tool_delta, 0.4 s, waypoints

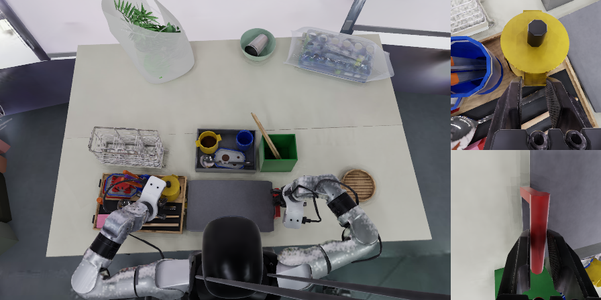R 161 1027 239, -34 94 1, -94 -34 2, 15. L -186 1014 248, 23 84 49, 90 0 -43, 22. Camera 1103, 0 93 37, 100 0 0

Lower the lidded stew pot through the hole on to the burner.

R500500500499500500485 L502499507501504501478
